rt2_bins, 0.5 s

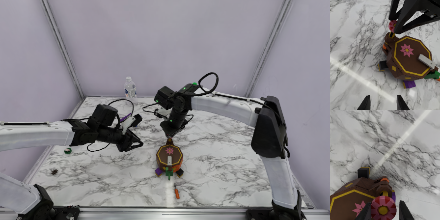R 293 -26 134, 19 17 -97, 68 -73 0, 29. L 247 105 133, 26 -74 -62, -83 -50 25, 34. Camera -174 1 659, 77 -1 -64, 0 -100 1

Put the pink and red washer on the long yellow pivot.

0 127 129 120 128 128 128 206 128 128 128 128 128 128 163
